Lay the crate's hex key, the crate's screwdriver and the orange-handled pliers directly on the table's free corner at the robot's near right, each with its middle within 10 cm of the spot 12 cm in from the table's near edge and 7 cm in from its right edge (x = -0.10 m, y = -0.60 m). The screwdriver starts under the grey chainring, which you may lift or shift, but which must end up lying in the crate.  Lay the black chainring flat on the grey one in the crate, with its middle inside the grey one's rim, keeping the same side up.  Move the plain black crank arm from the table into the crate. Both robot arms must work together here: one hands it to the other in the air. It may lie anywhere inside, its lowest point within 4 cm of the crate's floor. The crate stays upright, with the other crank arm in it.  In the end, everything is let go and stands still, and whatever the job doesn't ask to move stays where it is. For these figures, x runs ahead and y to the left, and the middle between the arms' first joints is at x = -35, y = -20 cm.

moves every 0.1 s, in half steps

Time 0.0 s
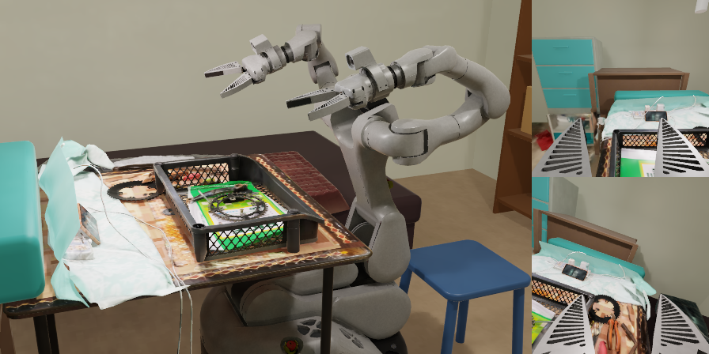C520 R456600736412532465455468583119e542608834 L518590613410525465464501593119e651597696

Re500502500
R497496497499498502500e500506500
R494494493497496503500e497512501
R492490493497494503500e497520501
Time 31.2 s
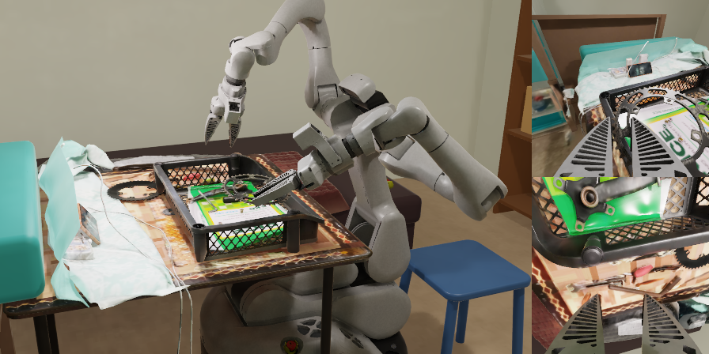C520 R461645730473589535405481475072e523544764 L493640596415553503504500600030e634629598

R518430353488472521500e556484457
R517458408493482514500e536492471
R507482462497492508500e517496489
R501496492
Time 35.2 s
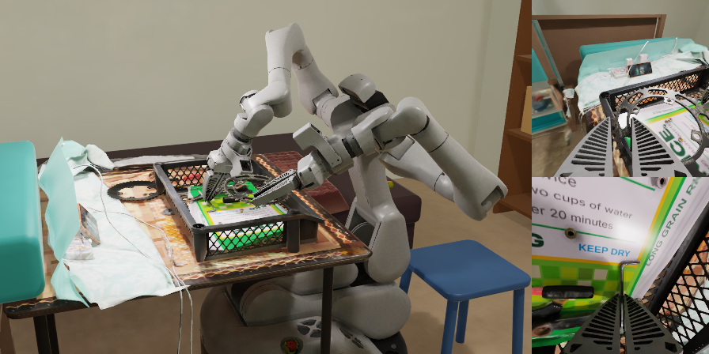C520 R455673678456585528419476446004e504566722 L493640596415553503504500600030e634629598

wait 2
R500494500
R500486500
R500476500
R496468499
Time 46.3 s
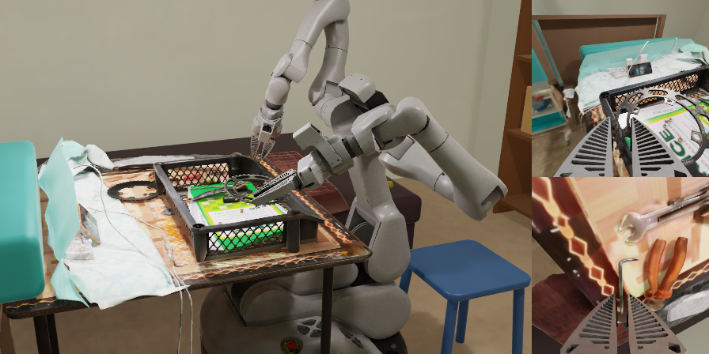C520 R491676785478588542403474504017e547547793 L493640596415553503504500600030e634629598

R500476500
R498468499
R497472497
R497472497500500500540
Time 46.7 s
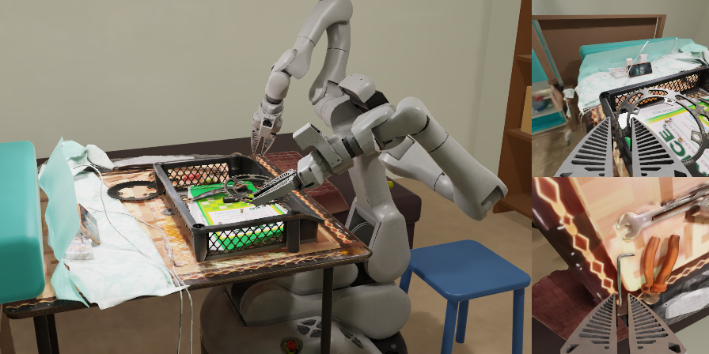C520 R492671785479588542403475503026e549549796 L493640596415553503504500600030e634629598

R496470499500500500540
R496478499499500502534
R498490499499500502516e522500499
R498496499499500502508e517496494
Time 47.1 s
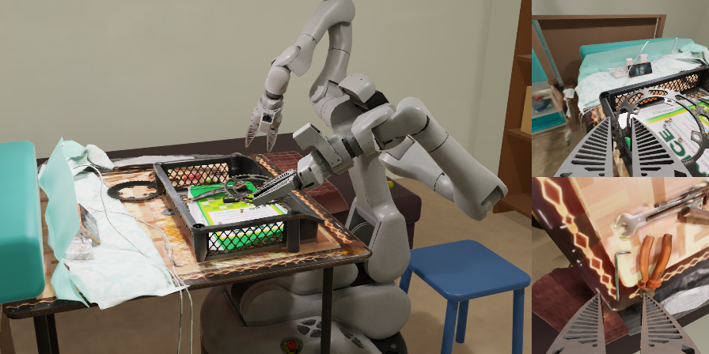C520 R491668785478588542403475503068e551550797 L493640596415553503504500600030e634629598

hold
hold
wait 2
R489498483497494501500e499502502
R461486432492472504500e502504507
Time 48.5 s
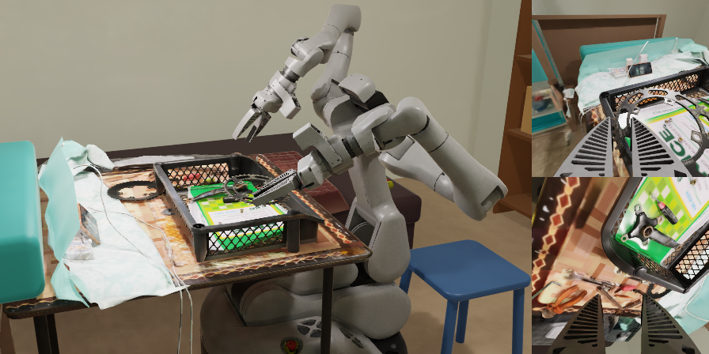C520 R479642732440580505448467421068e556555804 L493640596415553503504500600030e634629598

R503494492
hold
hold
hold
R492496486502494501500e491496495
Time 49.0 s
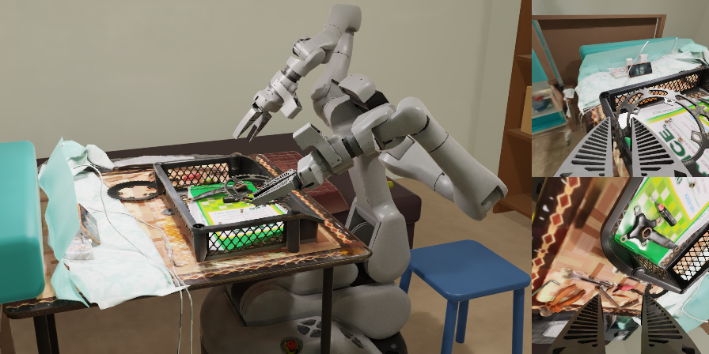C520 R479641731439579505450467420068e556554803 L493640596415553503504500600030e634629598

R475490452508480503500e475482476
R455490407516462504500e453464449
R448504370523446500500e431454421
R457530350529434496500e412456404
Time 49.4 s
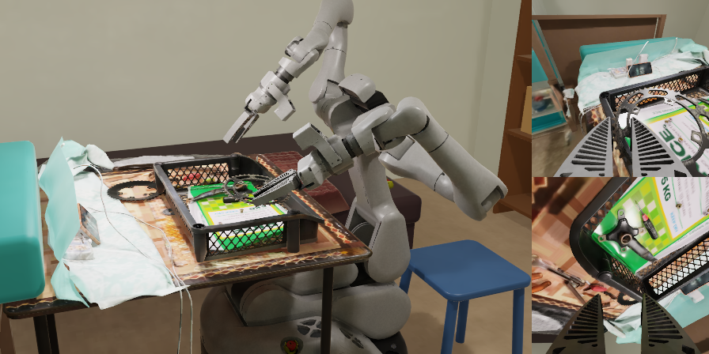C520 R470639710437577495477476406068e546548792 L493640596415553503504500600030e634629598

R476562346533428491500e398466394
R497590358533428486500e393480390
R517604385532434482500e401494398
R528596419528448483500e418504415
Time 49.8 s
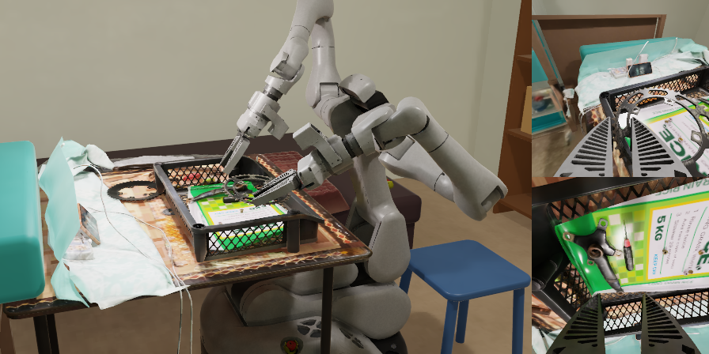C520 R469654683448584485523497403068e529544774 L493640596415553503504500600030e634629598

R525568454517468487500e446506444
R513532481507486494500e477504477
R506510496
hold
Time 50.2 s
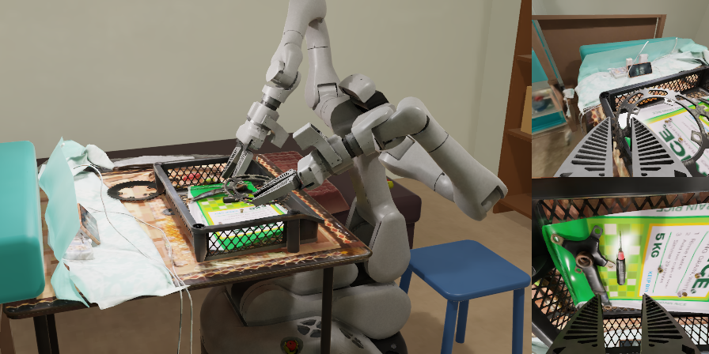C520 R471660679453587484532500405068e523545768 L493640596415553503504500600030e634629598

hold
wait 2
R500512500500500500492
R500524500500500500492
R497530501502500501484
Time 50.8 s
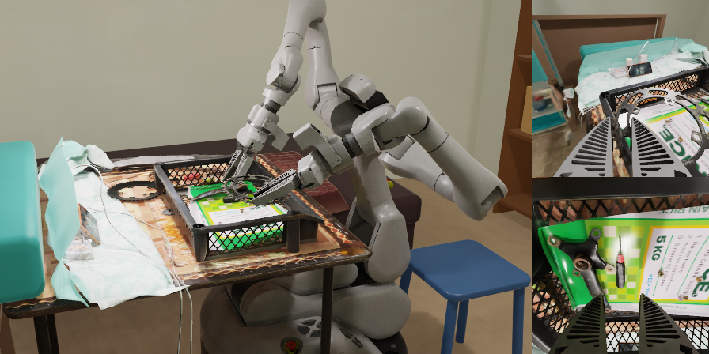C520 R471663679453587484533500406057e523544766 L493640596415553503504500600030e634629598

R499530502502500501484
R500530500500500500484
R500530500500500500487
R499530502500500500492
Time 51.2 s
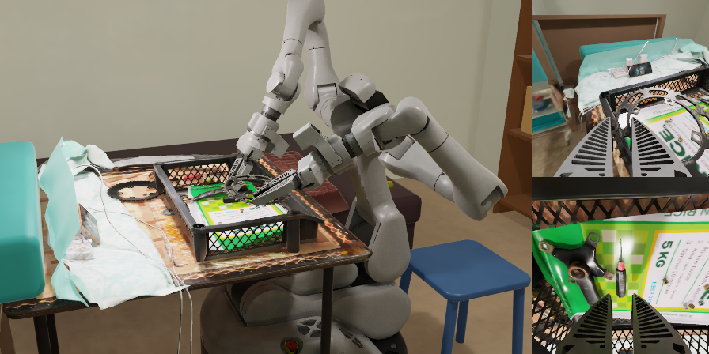C520 R472669679453587484533500406033e521545763 L493640596415553503504500600030e634629598

R499528502
R499522502
R498516499
R498512499
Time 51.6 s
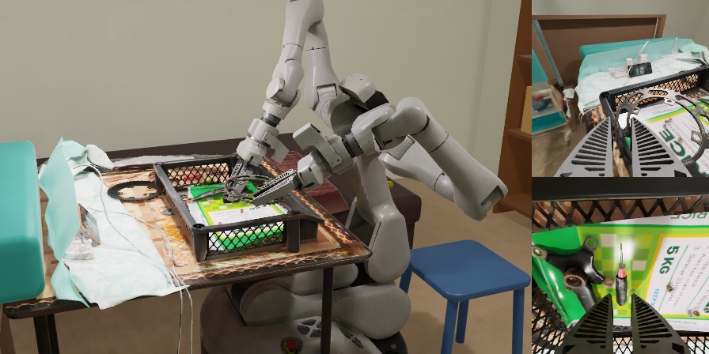C520 R471673679453587484533501406032e520545761 L493640596415553503504500600030e634629598

R500510500
R500508500
R500506500
hold
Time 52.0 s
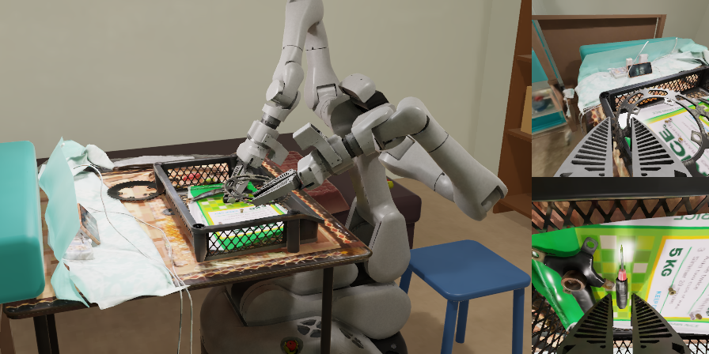C520 R471674680453587484533501406032e520545760 L493640596415553503504500600030e634629598

hold
R499500497500500500492
R499500497500500500492
R499500497500500500484
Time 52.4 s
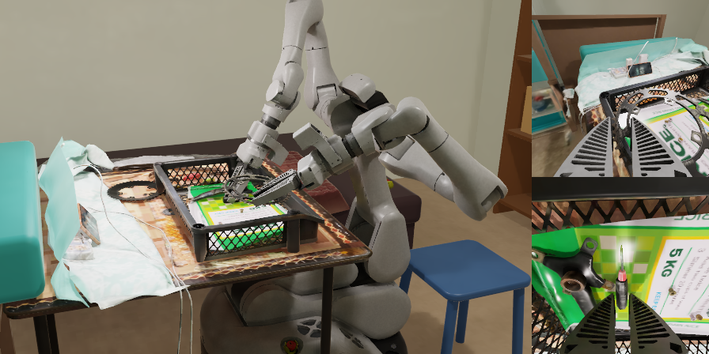C520 R471674679453587484533501406020e520545759 L493640596415553503504500600030e634629598

R500500500500500500486
R500500500500500500489
R500498500500500500493
R500498500500500500493
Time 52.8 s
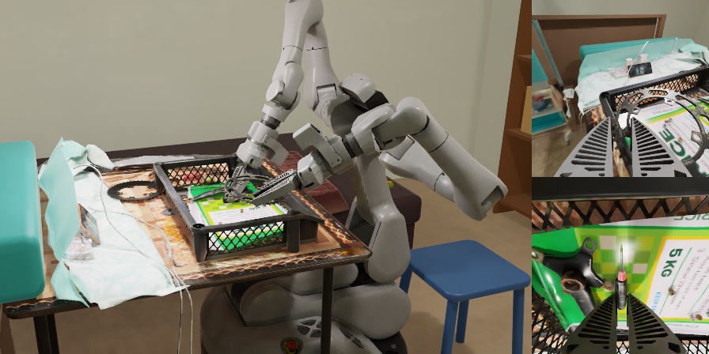C520 R471674679453587484533501406017e520545760 L493640596415553503504500600030e634629598

R500492500500500500493
R500484500
R500474500
R500468500
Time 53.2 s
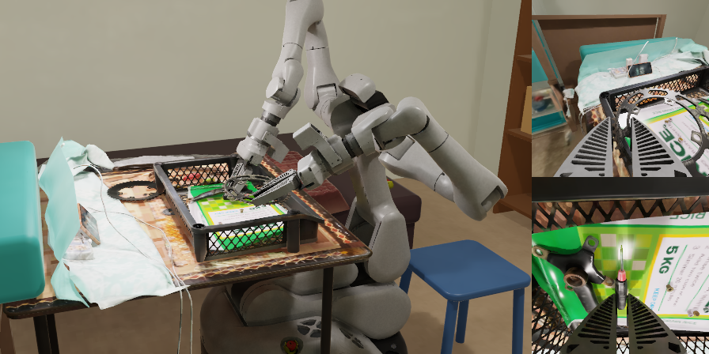C520 R472671679453587484533501406017e520545761 L493640596415553503504500600030e634629598

R498466499
R498468499
R498468499
R499466502
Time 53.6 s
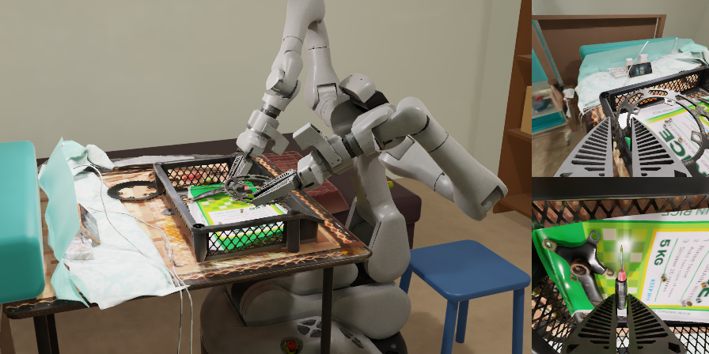C520 R472665679453587484533501406017e522545765 L493640596415553503504500600030e634629598

R499476502
R498488499
R499498502
hold
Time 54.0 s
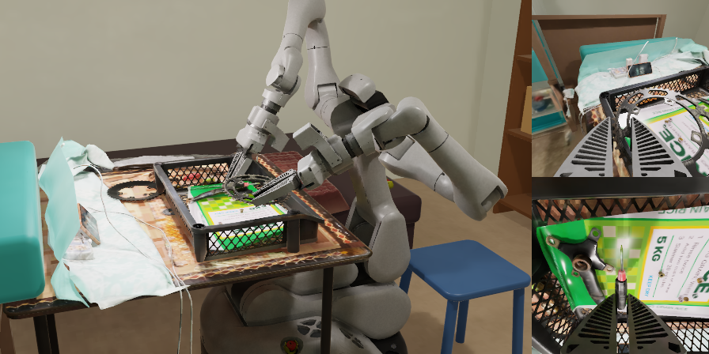C520 R471663679453587484533500406017e523544767 L493640596415553503504500600030e634629598

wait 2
R490490511497506503490e510498508
R468462535491526507490e532494524
R445428569483552513490e556490544
R436404604475570516490e580492561
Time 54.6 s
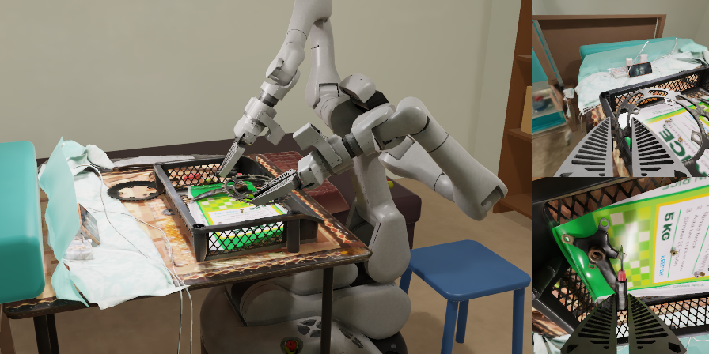C520 R464655690445583490509494401017e530544772 L493640596415553503504500600030e634629598

R447398634471580515490e595498573
R471406647468582512490e600506575
R500426639469574508490e593514571
R516452612475558504490e575518557
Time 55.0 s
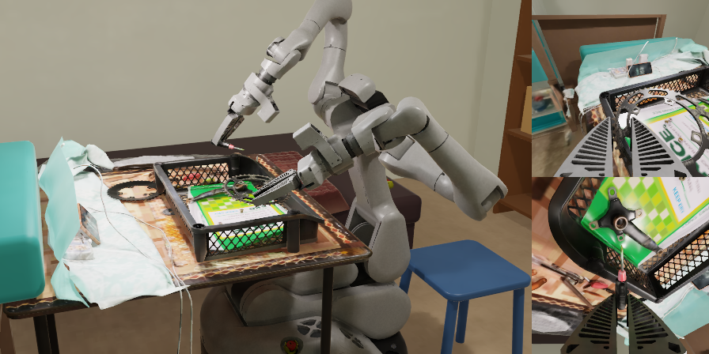C520 R461640718440580506457474413017e546544785 L493640596415553503504500600030e634629598

R517472570484536503490e548514537
R507486528493514502490e522506516
R502496507
hold
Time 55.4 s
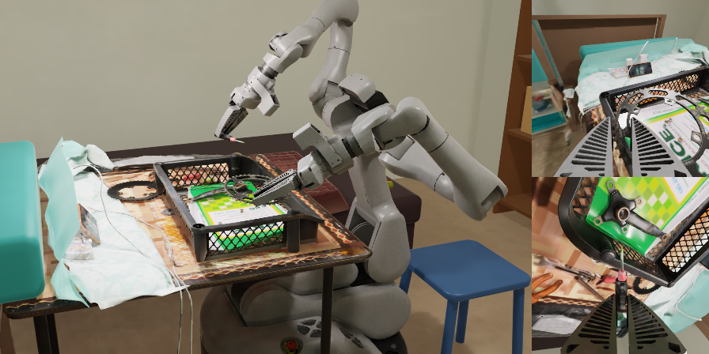C520 R462637724440580508449470420017e551546789 L493640596415553503504500600030e634629598

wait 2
R491504514499508497490e488498498
R467516550495528490490e454498498
R441540602494552481490e409502498
R434568650497572473490e373512498
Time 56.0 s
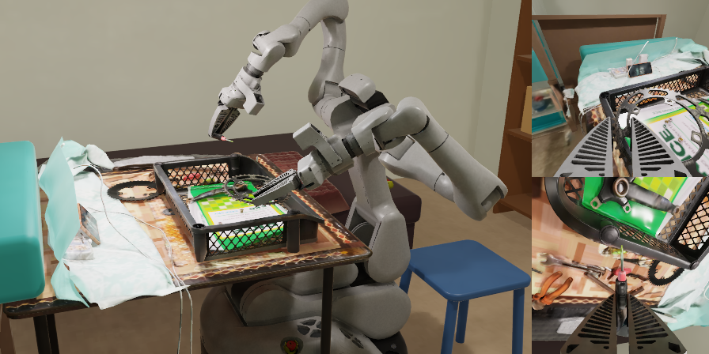C520 R455642739451585520427473437017e540547789 L493640596415553503504500600030e634629598

R451596685504584467490e356526498
R483612703512590466490e356538496
R517610696519586466490e371548497
R536588662519570473490e400546499
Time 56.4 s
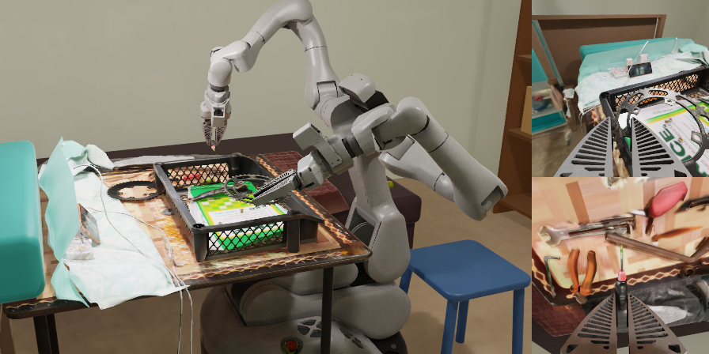C520 R453661778491589546401495490017e516553789 L493640596415553503504500600030e634629598

R533556602513544483490e438534501
R515524542507518492490e472516500
R503506510
hold
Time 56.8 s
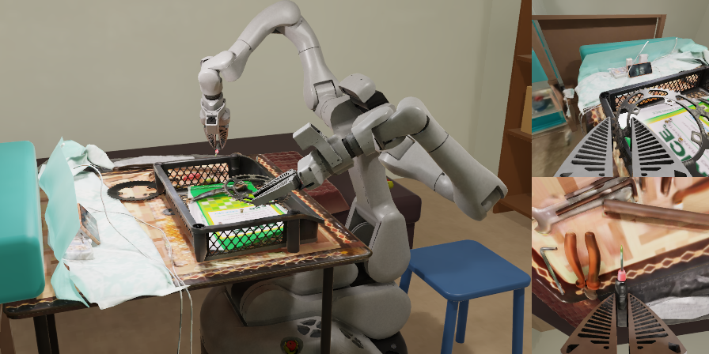C520 R456666787502587550400501503017e509557789 L493640596415553503504500600030e634629598

hold
hold
R497512501
R498522499
R499530497
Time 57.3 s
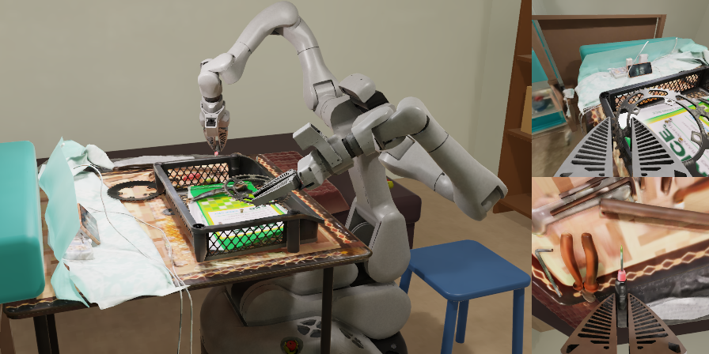C520 R456669788502586550400501503017e508558789 L493640596415553503504500600030e634629598

R501532498
R503532499
R503522499
R503514499
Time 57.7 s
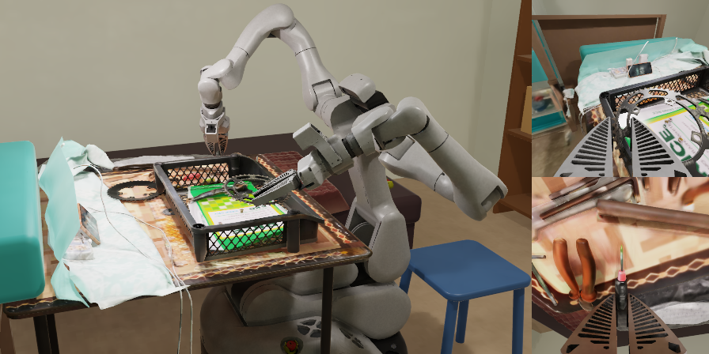C520 R456674787502586550400501503017e504560789 L493640596415553503504500600030e634629598

R501512498
R501514498
R501516498
R503510499500500500515
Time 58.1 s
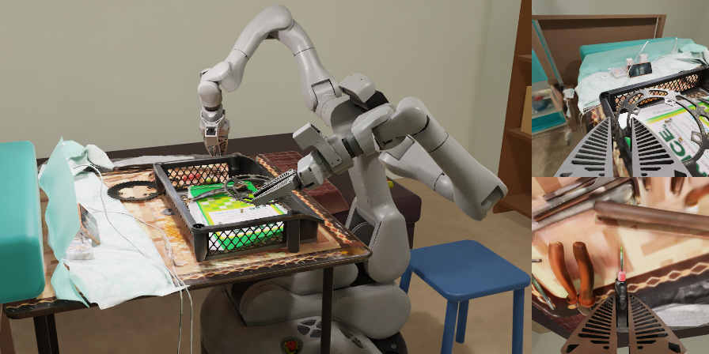C520 R456676787502586550400501503018e503561789 L493640596415553503504500600030e634629598

R502504501500500500515
R500502500500500500513
hold
hold
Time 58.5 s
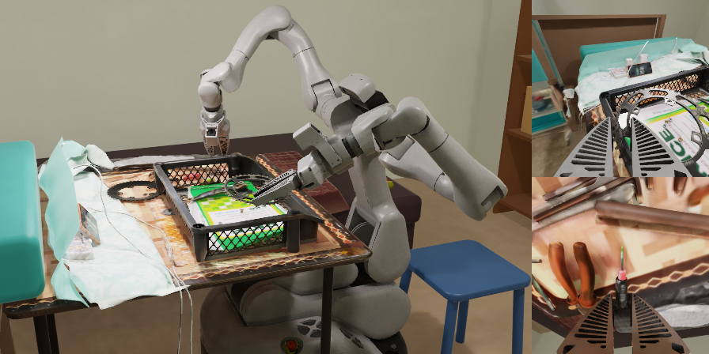C520 R456676787503586550400501503030e503561789 L493640596415553503504500600030e634629598

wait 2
R501488498
R500476500
R498468499
R497470501
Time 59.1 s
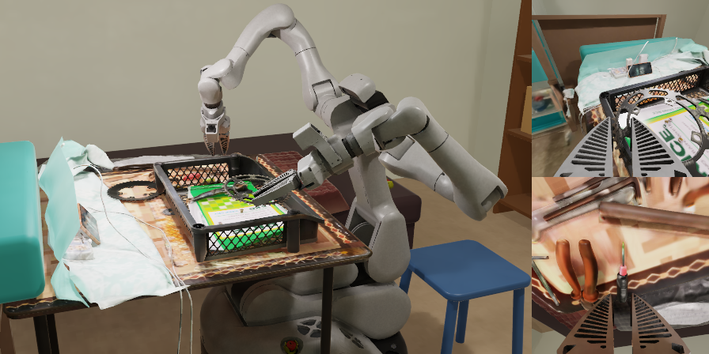C520 R457673787503587550400501504030e505560789 L493640596415553503504500600030e634629598

R497470501499498502540
R497468501499498502540
R497476501500500500522
R497488503
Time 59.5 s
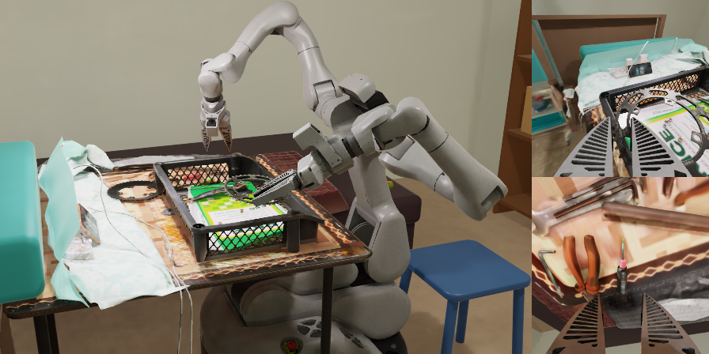C520 R456668787503587550400501503068e508558789 L493640596415553503504500600030e634629598

R497496503
hold
hold
L494508521500504500490
L489514541499508497490
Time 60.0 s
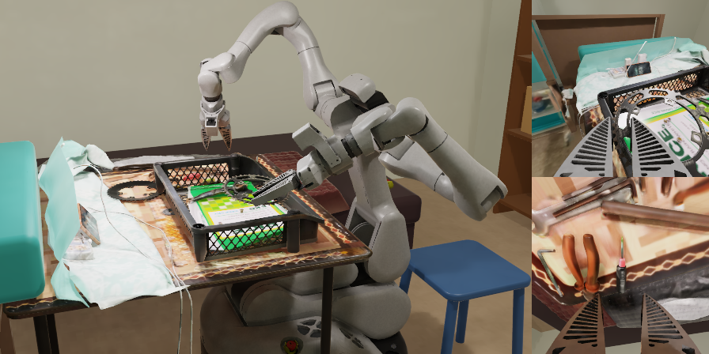C520 R456668787503587550400501503068e508557789 L493641598415553504505501600030e634629598

L483520558499512497490e502478501
L480524565497514497490e502476501
L482530566497514497490
L482528566497516497490
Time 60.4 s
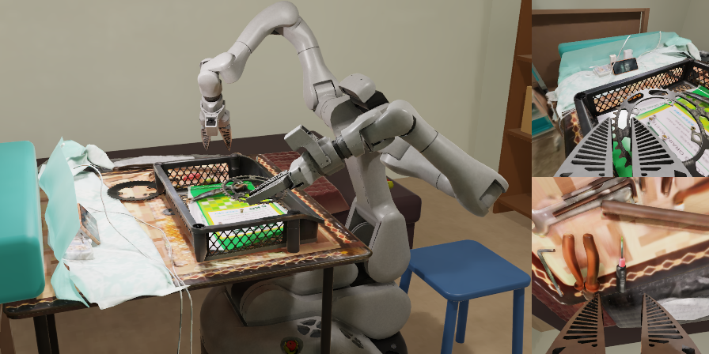C520 R456668787503587550400501503068e508557789 L489646610417555511514502599030e634625597

L481526568497516497490
L480522567496516499490e488476493
L481524568496516499490e486474493
L483532570497516497490
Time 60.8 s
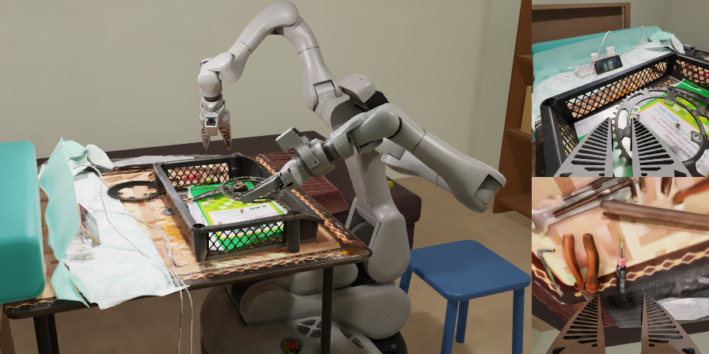C520 R456668787503587550400501503068e508557789 L486650624419556518525504597030e631622596

L481528568497516497490
L483528564497514497490
L485532565497514497490
L487528553499510497490
